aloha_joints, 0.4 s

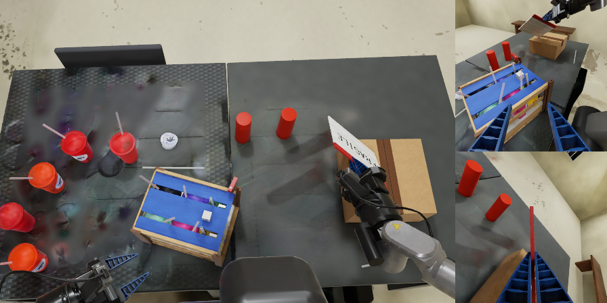R joints 12 -95 7 -137 5 39 -45, 445 -325 293, 89 8 -44, 39 -62 68, 5. L joints 91 74 47 -133 -1 -51 40, 184 248 318, 51 -79 -34, -84 -54 0, 49. Camera 67 30 1308, 38 -1 -92, -3 -100 -1
[1.593, 1.294, 0.816, -2.318, -0.020, -0.897, 0.705, 0.48, 0.206, -1.664, 0.130, -2.393, 0.079, 0.683, -0.789, 0.05]

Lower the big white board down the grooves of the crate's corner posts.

[1.596, 1.294, 0.817, -2.317, -0.022, -0.898, 0.702, 0.49, -0.787, -1.462, 0.380, -2.393, -0.968, 1.308, -1.013, 0.00]
